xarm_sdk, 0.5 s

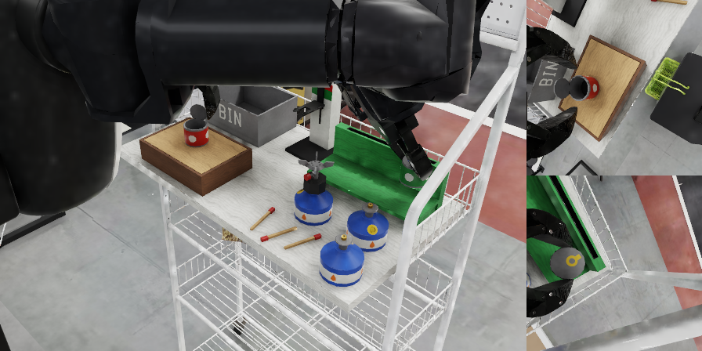R 515 -334 151, 44 -24 -86, -49 -87 0, 51. L 366 91 167, 22 12 -97, -47 88 0, 68. Camera -295 -693 720, 61 55 -57, 67 -75 0
right.set_servo_cartesian([515.4, -333.6, 151.3, -179.8, -30.3, -29.2])
right.set_gripper_position(459)
left.set_servo_cartesian([366.0, 91.1, 166.6, 180.0, 14.8, -151.8])
left.set_gripper_position(610)

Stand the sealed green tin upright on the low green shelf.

right.set_servo_cartesian([519.4, -343.1, 123.3, -179.8, -30.3, -30.1])
right.set_gripper_position(74)
left.set_servo_cartesian([366.0, 90.9, 166.5, 180.0, 14.8, -151.7])
left.set_gripper_position(618)
